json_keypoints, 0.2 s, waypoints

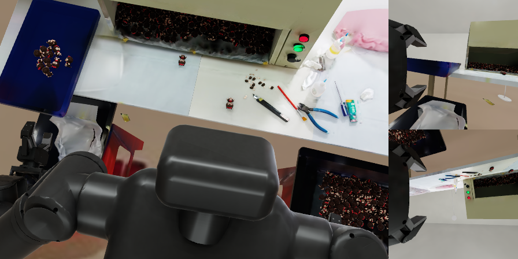R 105 -314 162, 99 -15 -4, 2 -11 99, 107. L 206 541 34, 99 10 -4, -3 -11 -99, 97. Camera -11 9 1100, 27 5 -96, 19 -98 0
{"right": {"points": [-13.4, -295.3, 166.6, 103.6, -306.9, 99.0, 106.5, -320.3, 224.9]}, "left": {"points": [87.1, 529.2, 38.5, 204.9, 534.4, -24.1, 208.1, 547.3, 92.0]}}

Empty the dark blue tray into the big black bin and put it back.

{"right": {"points": [-31.5, -302.9, 165.1, 86.6, -319.2, 100.3, 87.9, -321.3, 226.9]}, "left": {"points": [88.8, 556.3, 26.6, 207.9, 565.9, -32.8, 208.8, 568.3, 83.6]}}
